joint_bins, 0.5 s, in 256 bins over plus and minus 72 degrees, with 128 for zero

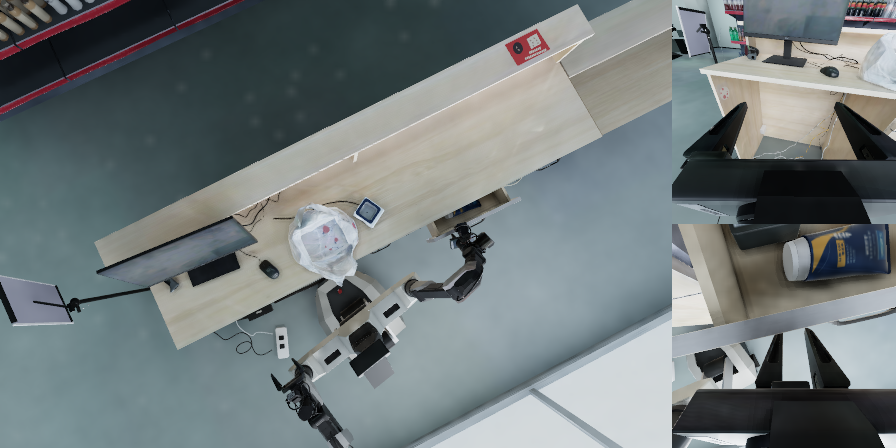R joints -82 102 -49 16 21 -57, 101 -646 -43, 44 -27 -86, -40 -91 8, 24. L joints 0 0 -1 0 0 -2, 119 339 61, 100 0 6, -1 -100 6, 106. Camera 374 -134 1548, 7 -6 -100, -61 -79 0

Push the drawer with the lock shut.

142 137 119 125 130 126 57 128 128 128 128 128 128 255
